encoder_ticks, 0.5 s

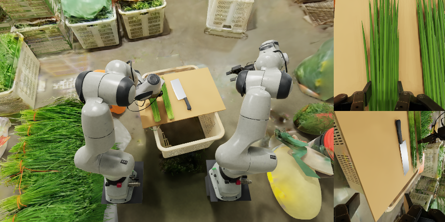R joints -7 47 -28 -89 67 88 128, 620 -407 130, 7 82 -57, 6 57 82, 76. L joints -11 26 -6 -133 48 167 -75, 522 126 26, 26 6 -96, 21 -98 -1, 45. Camera -197 45 1205, 46 -1 -89, -2 -100 0
1973,2580,1734,1041,2806,3053,3507,76,1928,2343,1982,538,2597,3948,1200,45

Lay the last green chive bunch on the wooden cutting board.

1973,2580,1734,1041,2806,3053,3507,76,1930,2344,1984,537,2598,3952,1199,11
